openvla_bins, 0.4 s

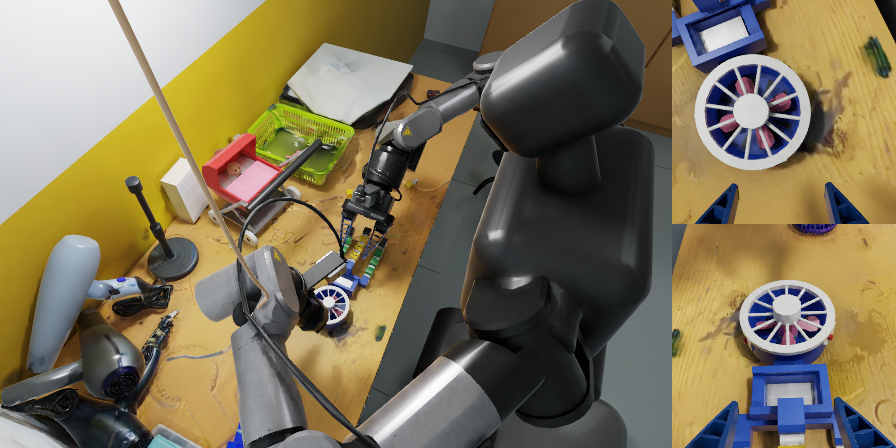R 42 58 915, -36 93 2, -89 -35 28, 51. L -39 175 805, 33 31 89, 66 60 -45, 45. Camera 866, 0 -59 -81

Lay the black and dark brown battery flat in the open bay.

128 127 128 128 128 128 132 127 127 127 128 127 128 115
